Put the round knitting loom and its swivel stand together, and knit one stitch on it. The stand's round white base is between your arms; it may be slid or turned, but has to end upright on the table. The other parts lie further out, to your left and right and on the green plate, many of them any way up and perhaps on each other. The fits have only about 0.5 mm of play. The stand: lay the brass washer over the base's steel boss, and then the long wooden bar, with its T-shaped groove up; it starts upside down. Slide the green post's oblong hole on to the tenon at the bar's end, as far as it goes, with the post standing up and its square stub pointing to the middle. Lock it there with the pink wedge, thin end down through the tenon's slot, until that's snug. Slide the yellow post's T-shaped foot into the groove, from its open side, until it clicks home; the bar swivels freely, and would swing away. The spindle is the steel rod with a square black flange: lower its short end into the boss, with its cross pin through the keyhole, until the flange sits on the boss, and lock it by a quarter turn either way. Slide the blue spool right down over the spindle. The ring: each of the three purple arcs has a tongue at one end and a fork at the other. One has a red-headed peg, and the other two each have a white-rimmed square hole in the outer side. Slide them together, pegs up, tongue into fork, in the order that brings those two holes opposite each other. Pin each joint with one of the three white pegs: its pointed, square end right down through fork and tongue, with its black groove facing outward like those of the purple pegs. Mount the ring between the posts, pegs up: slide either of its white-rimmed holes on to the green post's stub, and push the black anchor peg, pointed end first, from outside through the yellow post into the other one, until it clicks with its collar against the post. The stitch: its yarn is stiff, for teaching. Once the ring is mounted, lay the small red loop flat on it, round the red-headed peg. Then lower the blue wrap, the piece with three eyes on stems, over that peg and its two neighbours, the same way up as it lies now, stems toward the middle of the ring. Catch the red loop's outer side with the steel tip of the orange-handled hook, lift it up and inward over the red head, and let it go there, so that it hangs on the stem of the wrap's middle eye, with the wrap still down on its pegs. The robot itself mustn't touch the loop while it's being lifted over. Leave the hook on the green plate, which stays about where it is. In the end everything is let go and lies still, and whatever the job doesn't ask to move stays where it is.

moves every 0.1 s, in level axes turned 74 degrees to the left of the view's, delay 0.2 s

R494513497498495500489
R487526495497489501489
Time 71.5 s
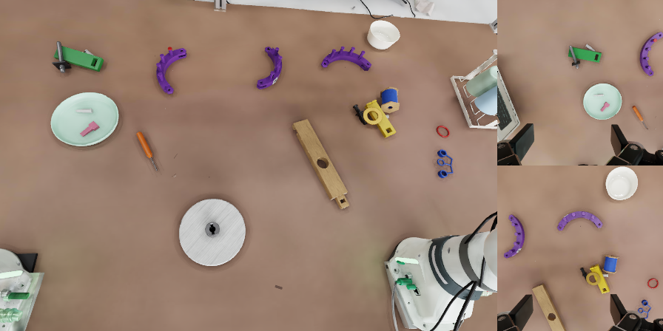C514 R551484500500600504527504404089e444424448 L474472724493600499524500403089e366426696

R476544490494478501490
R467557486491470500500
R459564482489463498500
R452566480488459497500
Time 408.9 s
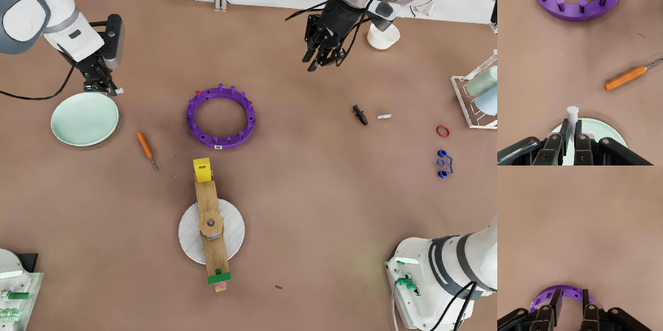C514 R510534552492598516423504436028e420430478 L461557663505599487406500466010e362424685

R501516590514515516500 L537496407474501491490
R481520587519518518500 L540501408475501491490
R449524559520518518500e498499499 L540504415477500492490
R427523532520517516500e486476473 L539504421479500493490
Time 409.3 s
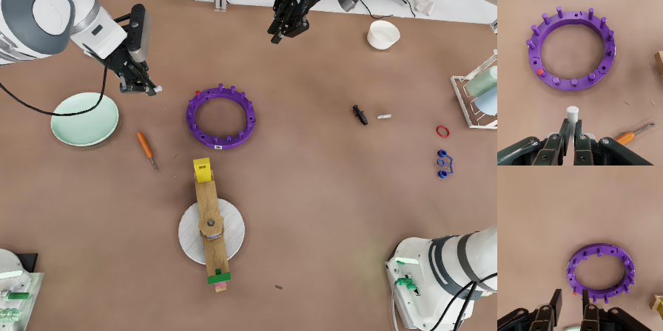C514 R515529580484592536415505448028e428438488 L466551635513592463406500467010e364425682

R416523505517514513500 L536504436483500495490
R409520485514510512500 L533502449487499496490
R426522485510505510500 L528503469491499497490
R446525492507502508500 L524504482493499497490
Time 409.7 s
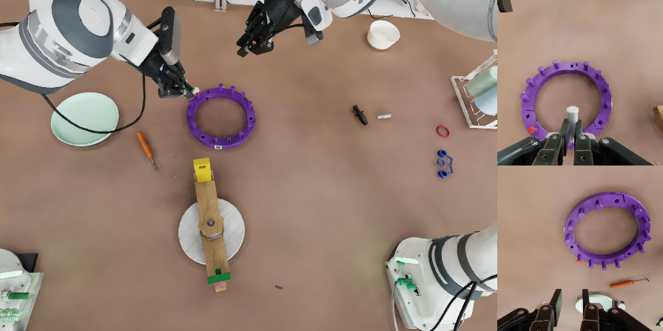C514 R500534594484582555407505465028e425437487 L472550613517583447405499468010e371428679

R471521496504500506500 L519505491495499498490
R487518499502500504500 L517506494496499498490
R494513499 L515506495496499498490
R496512500 L515507495496499498490
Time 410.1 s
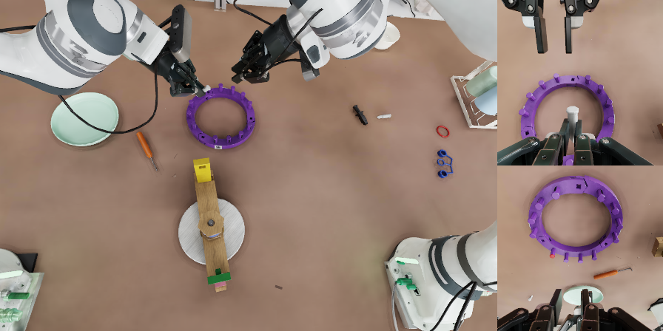C514 R485538592481578560405501468028e422431479 L475549608518581444405499468010e374430678

R496512500 L513507495497499499490
R496512500 L510507496
R497512499 L506504497
R498510499 L503500498
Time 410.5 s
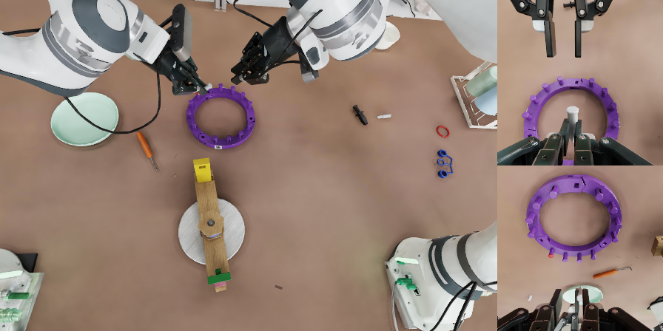C514 R485538592480577561405501468028e422431480 L477550608520580443406500467010e376431678

R499506500 L499498499
R499503501 L498496500
L497497501
R500499502 L497497502
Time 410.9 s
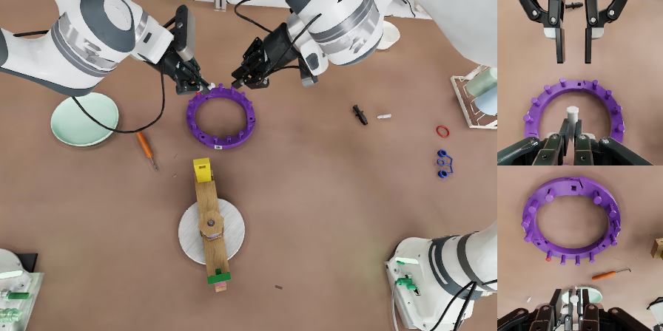C514 R484541591480577561405500468028e422431480 L479551607520579442406499467010e378432678

R500498502 L497498502
R501498502 L497498502
R501498502 L497498502
R502498502 L497498502
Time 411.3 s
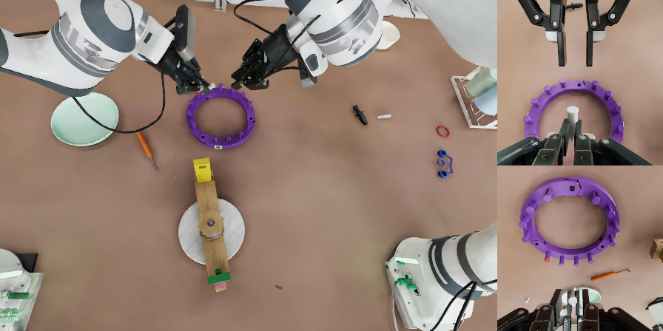C514 R484542591479577561405499468028e422432480 L479551607520579442406499467010e378432678

R502498501 L497498502
L497498502
L496499502
L496500502
L496500502
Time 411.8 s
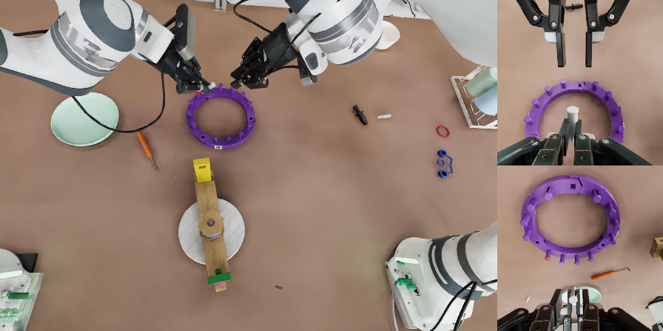C514 R484541592479576561405500468028e422432480 L479551607520579442406500467010e378432678

L498500501
hold
hold
hold
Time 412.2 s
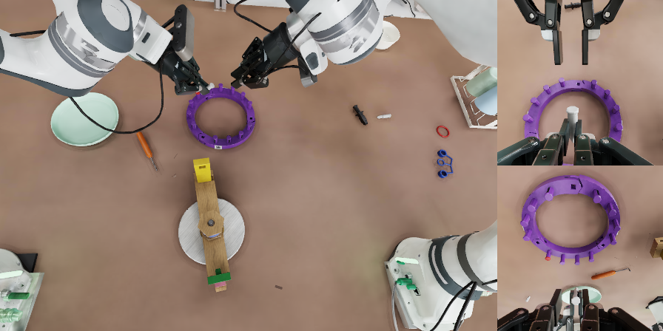C514 R484541592479576561405500468028e422432481 L478551607520579442406500467010e377432678

hold
R495500510
R491499519
R488500527500501500500
R486501530
R489503524499503500500
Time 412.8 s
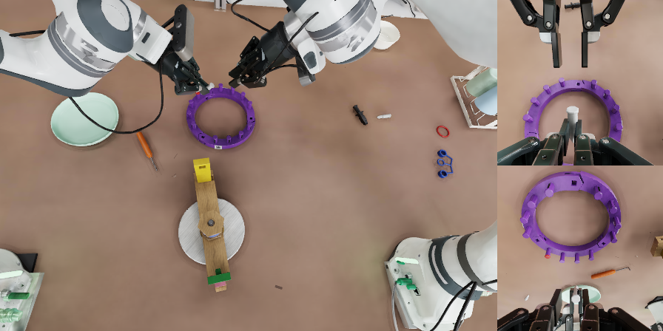C514 R483540594479576561406500467028e422432482 L478551607520579442406500467010e377432678

R493507519499503500500
R496509515499503500500
R499509511500504500500
R499509510500504500500
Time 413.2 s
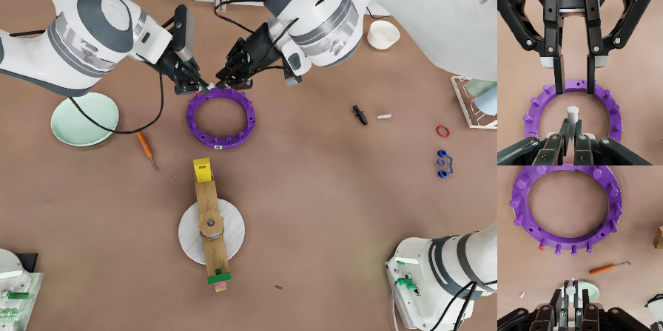C514 R479541601478576561406500466028e420435485 L478551607520579442406500467010e377432678

R500508509500503500500
R500508509
R501506508
R502506507
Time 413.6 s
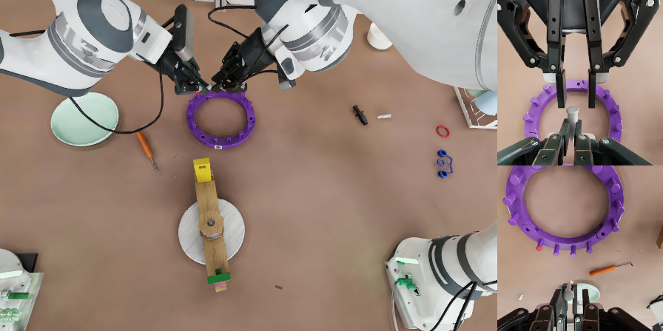C514 R478544603478576561406500467028e419437488 L478551607520579442406500467010e377432678

R502506507
R502504506
R502503505
R503501504
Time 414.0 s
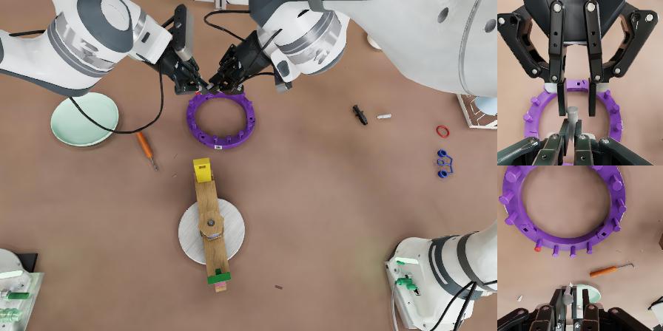C514 R478546604478577561406500467028e419438490 L478551607520579442406500467010e377432678

R503500503
R503499502
R502500502
R502500502
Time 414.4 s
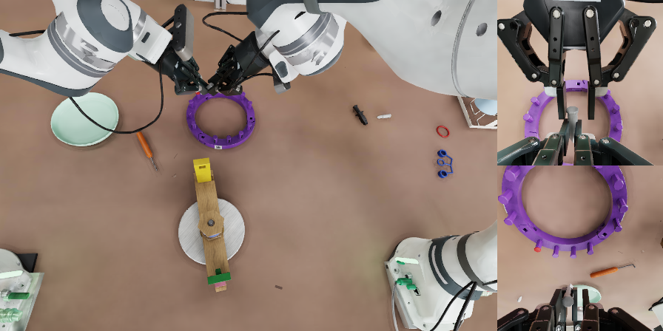C514 R478546605479577561406500467028e419439490 L478551607520579442406500467010e377432678

hold
hold
hold
hold
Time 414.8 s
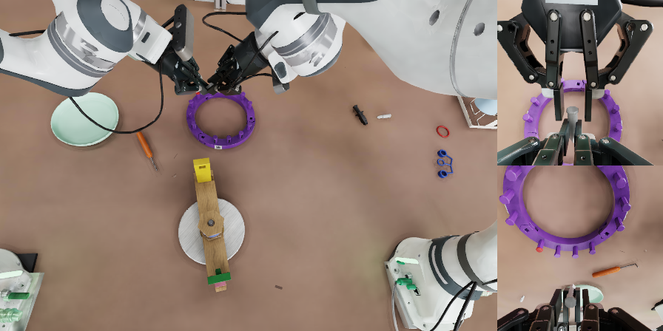C514 R478547605480576561405500468028e419439491 L478551607520579442406499467010e377432678

R499498499
R499498499
R499498499
R499498499
R499498499
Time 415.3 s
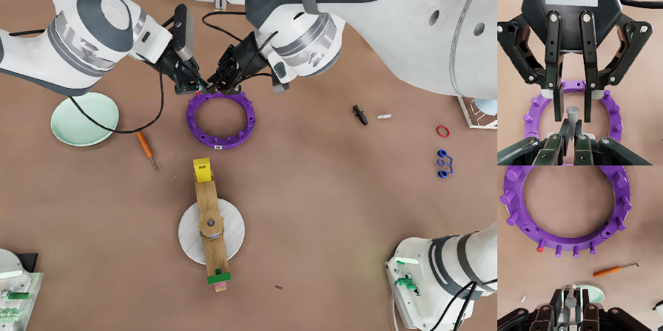C514 R479547606480576561405500469028e419439491 L478550607520579442406499467010e377432678

R499499499500500501473
R499499499500500501473
R499499499500500500473
R499499499500500500487
R499499499500500500487
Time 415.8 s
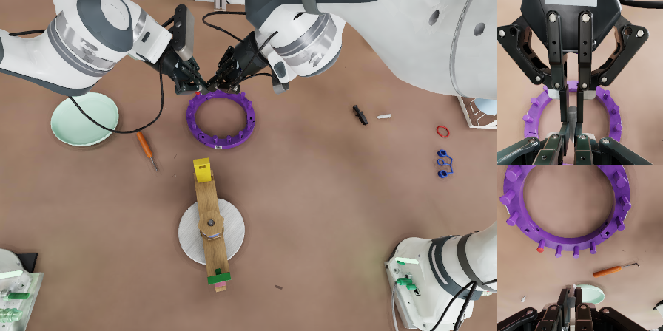C514 R479547606480576561405500469013e419439491 L478550607520579442406499467010e377432678

R499499499500500500487
R499499499
R499499499
R499499499
R499499499
R499499499
R498499499
R498499499
R498499499
R498499499
R498499499
R498499499
L500502501
L500502501
L500502502
L500502502
L500502502
L500502502
L500502502500500500521
L500502502500500500521
L500502502500500500521
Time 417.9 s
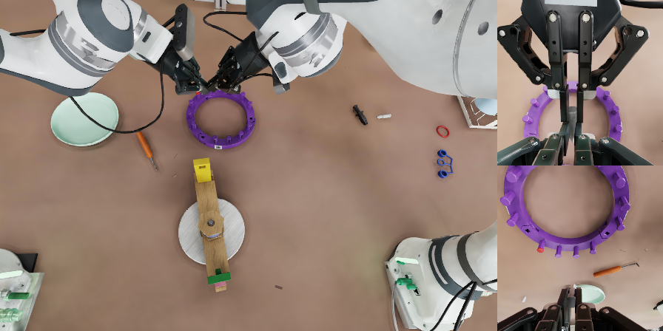C514 R479546605480576561405500470013e419438490 L478550607520579442406499467010e377432678

L500500501500500500511
R504506497 L500497499
R506509496 L500495498
R506508497 L500495498
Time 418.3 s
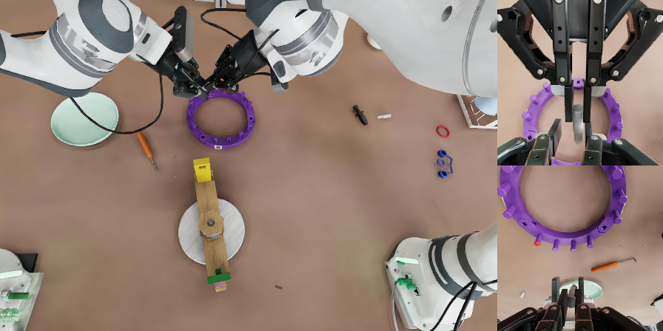C514 R477544607480575562405500469013e419438489 L478552608519579442406499467031e378432678

R506506498 L500495498
R506504500 L500495498
R505503501 L500496498
R503503502 L499497499
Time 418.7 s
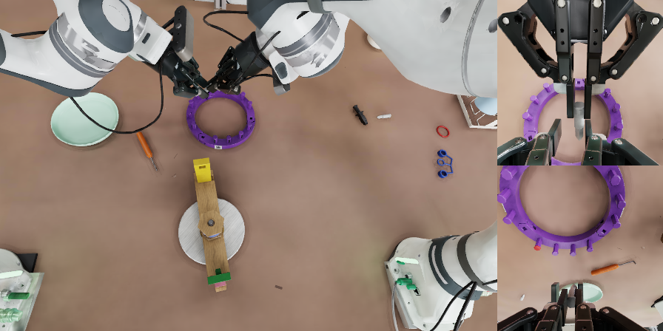C514 R477545605480576562405500469013e419438489 L479552607520579442406499467031e378432678

R502503503 L495485510
R501502503 L492472520
R504490495 L506463531502500500500
R506477486 L517459538504500502500
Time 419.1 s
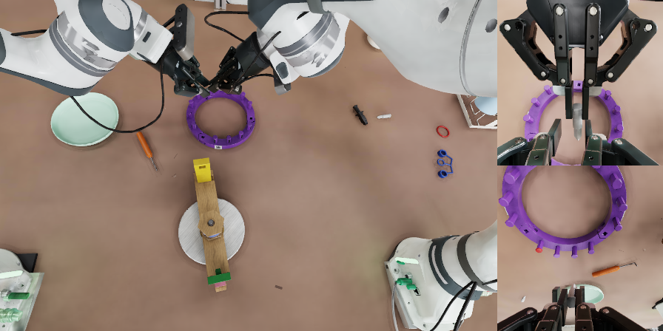C514 R478546605480576561405500469013e419438489 L479551607520579442406499467031e378432678

R510476471494492497490 L538466545509500505500
R510476458487484496490 L557474547513499507500
R506485455482477494490 L546486558520499510500
R505493458479474491490 L530498566525498512500
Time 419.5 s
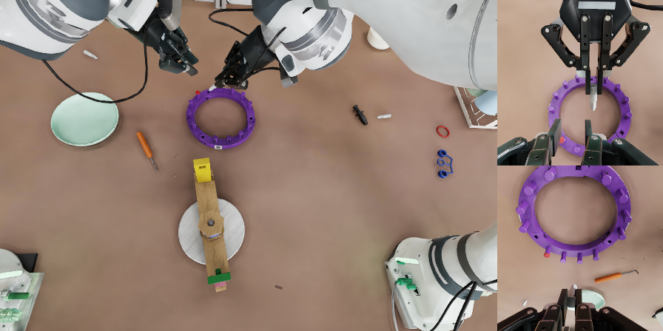C514 R482545602482579558406502467013e420437489 L484540616520582446405502468031e373429680

R504505467478472487490 L492510564524499512500
R504516474478471484490 L461514557522499511500
R506534478479470481490e490518523 L435513549518499509500
R508549479480469478490e485523528 L417508546516499508500
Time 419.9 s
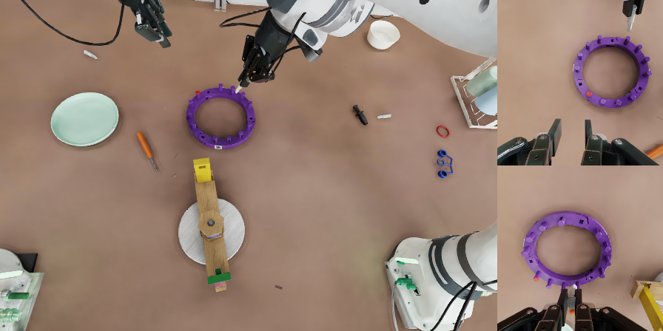C514 R486543585478593530420501440013e421436486 L493535640512595470405502468031e375430682

R508559482484473481490 L404502546514499506500
R508563486488477483490 L397498546512498505500
R506555493494485489490 L394497545510498504500
R503546496497490494490 L393497543509498504500
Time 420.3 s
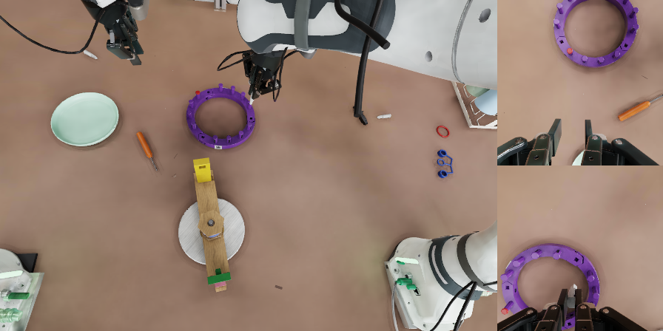C514 R488556578492600506439500421013e418441493 L475540653505599486405500469031e364425683

R500527498500494497490 L399498539508498503500
R499511500502497500490 L406498536507498502500
R497501502503498501490 L420497530505498501500
R496497503504498502490 L432497526503499501500
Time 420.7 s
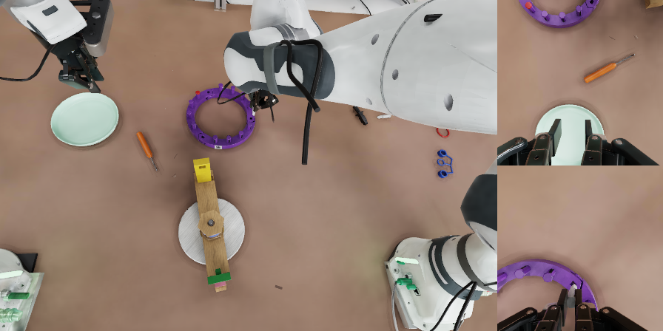C514 R490570575501600498447499415013e416448499 L448540664501600496405499468031e342420686

R496497503504498502490 L454497518
R496497503504498502490 L473497512
R495497503503499503490 L486498507
R494498502503500503490 L492499504
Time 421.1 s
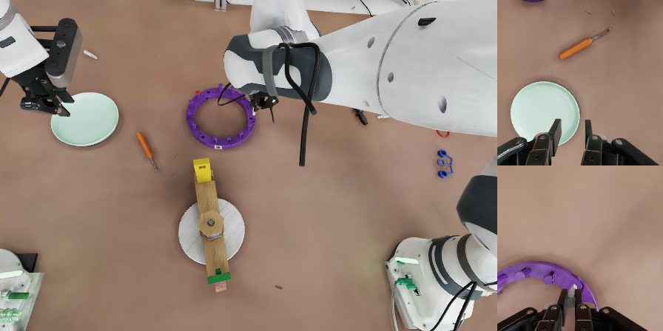C514 R491571575502600498448500415013e415448500 L431539671500600500405500468031e325420687

R494498501502500502490 L494499504
R495499499 L494499504
R496499499 L494499503
R498500499 L496499501
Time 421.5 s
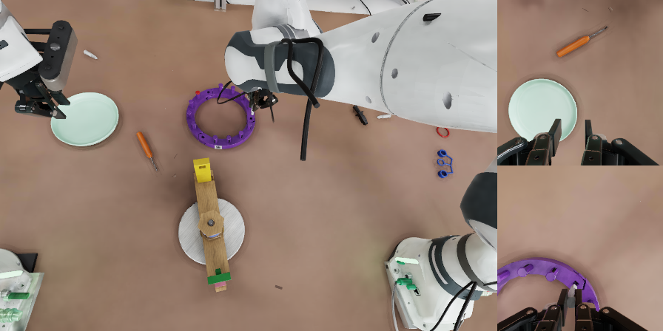C514 R490570576500600500448500414013e416448499 L429539671500600500405500468031e322420688

L496498499
L497498498
L498498498
hold
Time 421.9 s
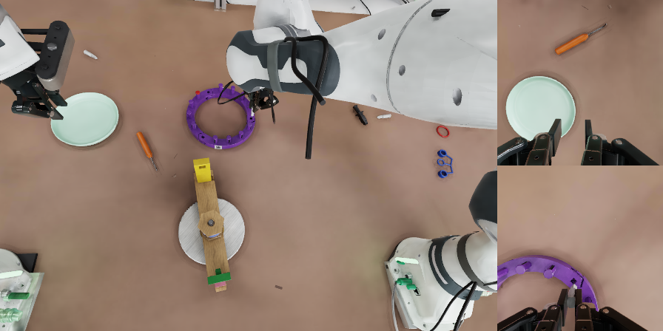C514 R489570576499600501448501414013e416447498 L428539672499600500406499467031e322420688

hold
hold
hold
hold
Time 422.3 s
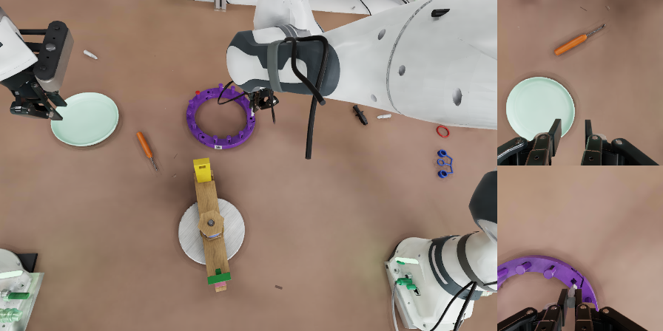C514 R489570576500600501448501414013e416447498 L428538672500600500405500467031e320420688

R500503501
R500504501500499500490
R500505501
R501506500
R502506500
R502507500
R503507500
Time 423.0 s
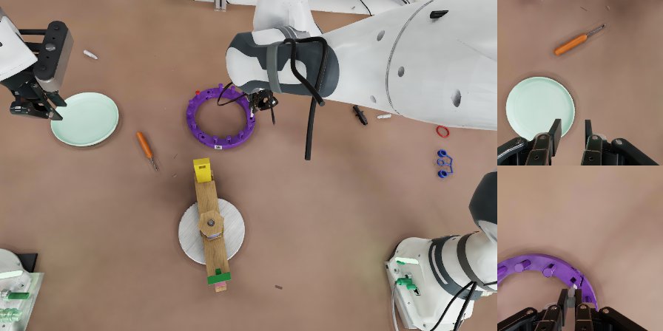C514 R488570576499600501449501414013e416447498 L428539672500600500405500467031e320420688

R503508500
R504508501
R504508501
R505508501
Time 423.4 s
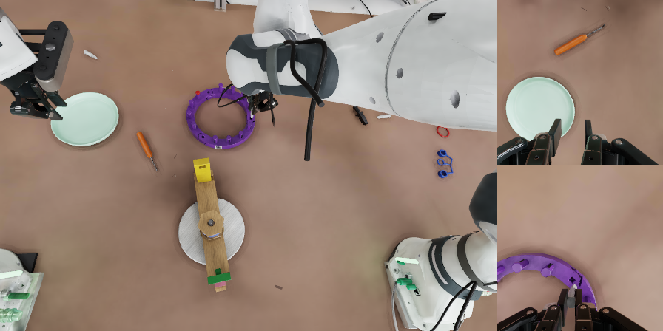C514 R488571576499600502449501414013e416447498 L428539672500600500405500467031e320420688

R505509501
R505509501
R505509501
R505509501
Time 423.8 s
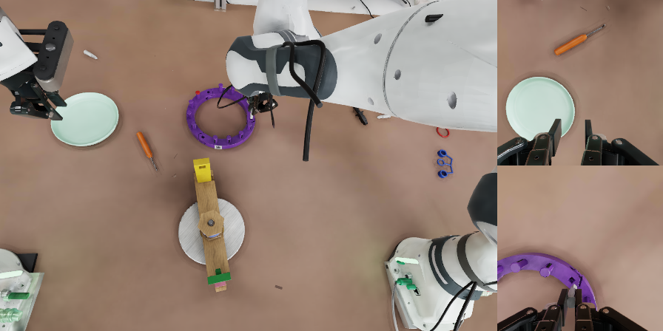C514 R488572576499600502449501414013e416447499 L428539672500600500405500467031e320420688

R505509501
R505509501
R506508501
R506507501
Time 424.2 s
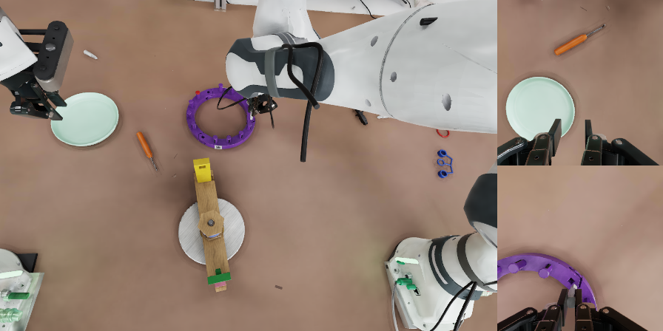C514 R488573576499600502449501414013e416448499 L428539672500600500405500467031e320420688

R505506501
R505505501
R505505501
R505504501
R504504501
R504504501
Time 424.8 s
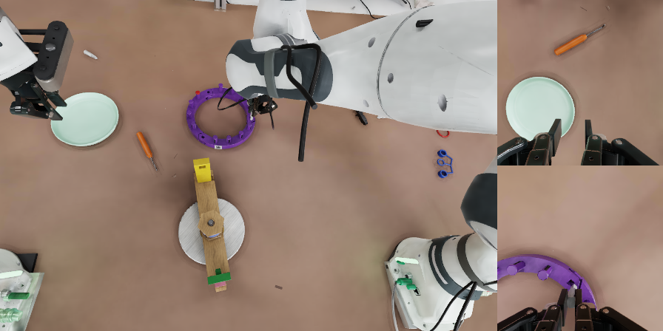C514 R488574576499600502449501414013e416448499 L428539672500600500405500467031e320420688

R504504501
R503504501
R502504501
R500503501
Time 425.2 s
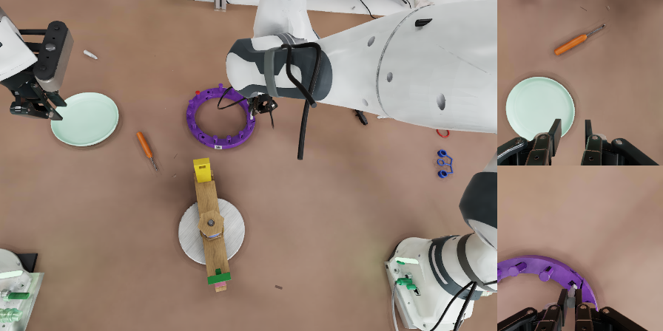C514 R489574576499600502449501414013e416448500 L428539672500600500405500467031e320420688

R498498502
R498494503
R498492502
R498492501
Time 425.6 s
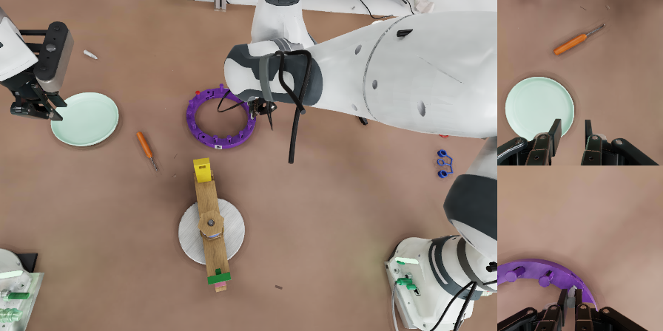C514 R490577576500600500449500414013e416450501 L427539672499600500405499467031e321420688

R498493500
R497494499
R497495498
R497496497
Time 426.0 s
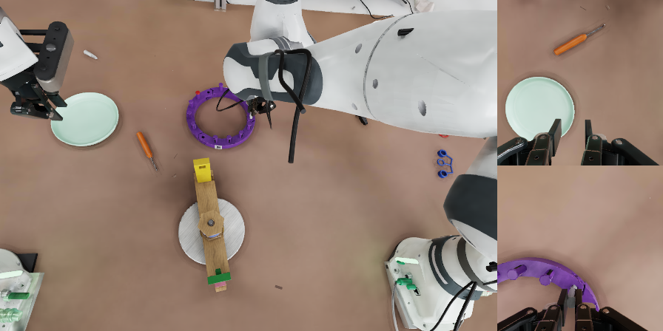C514 R490576577500600501449501414013e416450501 L428539672499600500405499467031e321420688

R497498497
R496500496
R496502495
R497502495
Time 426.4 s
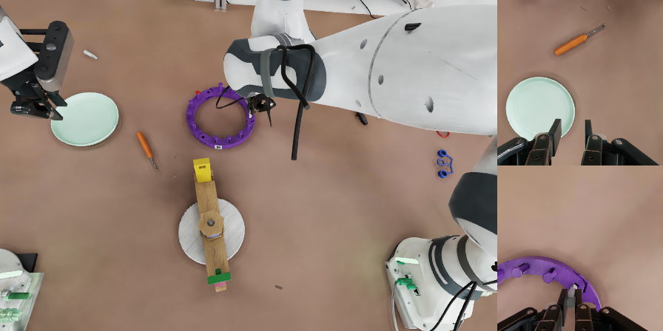C514 R490574577500600502449502414013e417450501 L428539672500600500405499467031e321420688

R498501496
R498500498
R498500499
hold
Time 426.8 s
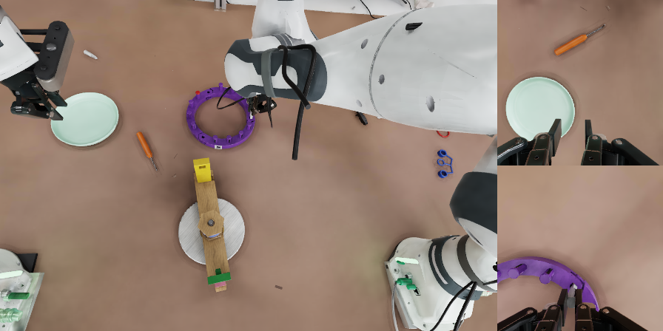C514 R489575576499600501449501414013e417449501 L428539672499600500405499467031e321420688

hold
hold
hold
hold
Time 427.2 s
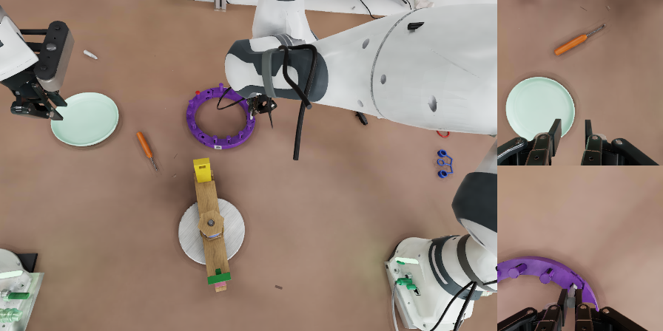C514 R489575576499600501449501414013e416449500 L428539672499600500405499467031e321420688

hold
R501500499
R500500499
R499500498499501500490
R499500498
R499500498
R499500498
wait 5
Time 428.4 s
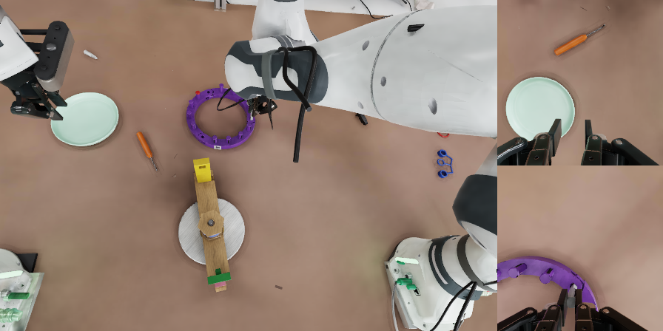C514 R489575576499600501449500414013e416449500 L428539672499600500405499467031e321420688

hold
hold
hold
R500499499
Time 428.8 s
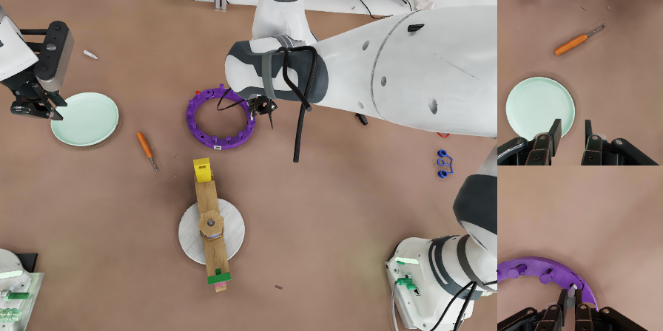C514 R488575576499600501448500414013e416449500 L428539672500600500405499467031e321420688

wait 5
R500501500
R500502500
R500503500
R500505500
R500506500
R500507500
R500508501
R500509502
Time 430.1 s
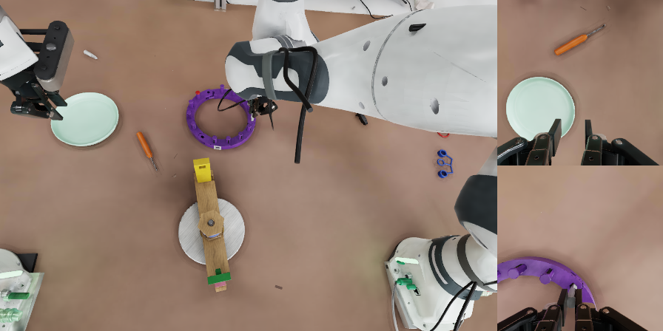C514 R488575575499600500448500414013e416449500 L428539672500600500405500467031e321420688

R500510502
R500511502
R501512503
R502512503
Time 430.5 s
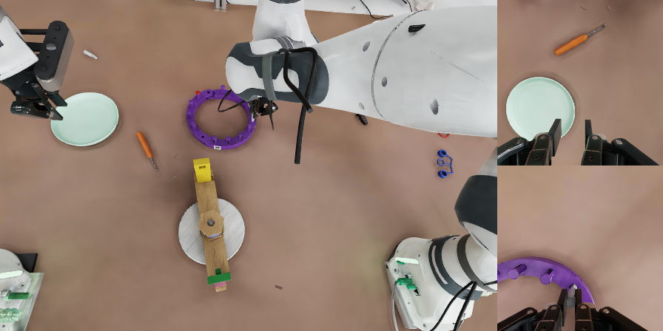C514 R488575575499600500448499414013e416449500 L428539672500600500405500467031e321420688

R503512504
R504512505
R504512506
R505511506
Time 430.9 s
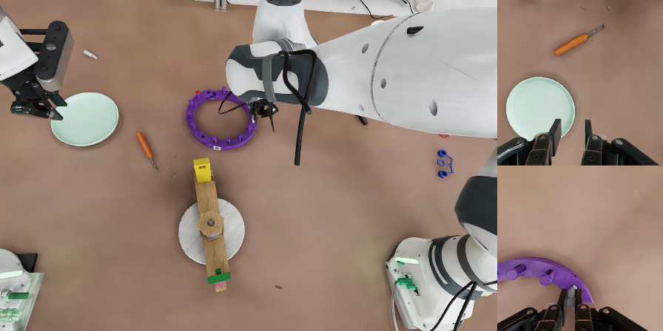C514 R487576574498600499448498414013e416449500 L428539672500600500405500467031e321420688

R506511506
R506510506
R506510507
R506509507
R506507506
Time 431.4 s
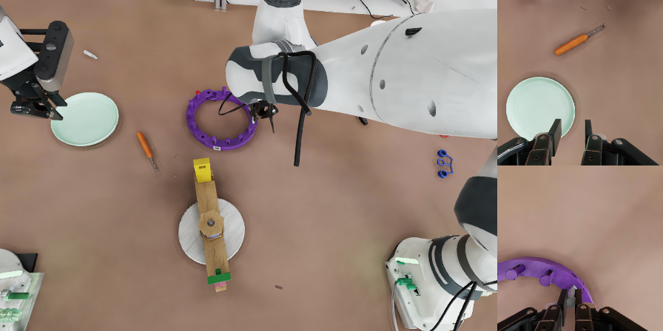C514 R487577574498600499448498414013e416449500 L428539672500600500405500467031e321420688

R505504506
R504501505
R503502505
R502502504
